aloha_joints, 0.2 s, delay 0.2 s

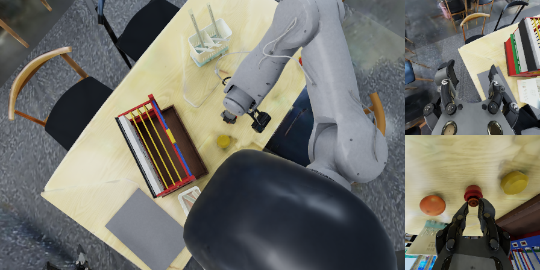R joints 30 -55 -79 -117 -120 -25 -2, 269 -277 53, 3 1 -100, -3 100 1, 22. L joints 74 28 -38 -128 1 0 22, 378 355 300, 80 -34 -50, -40 -92 0, 72. Camera 196 -3 1179, 10 -13 -99, -80 -60 0
[1.298, 0.482, -0.670, -2.241, 0.015, -0.006, 0.378, 0.60, 0.530, -0.960, -1.379, -2.040, -2.088, -0.439, -0.037, 0.18]

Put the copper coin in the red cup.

[1.298, 0.482, -0.670, -2.241, 0.015, -0.006, 0.378, 0.60, 0.508, -0.958, -1.378, -2.028, -2.093, -0.429, -0.018, 0.30]
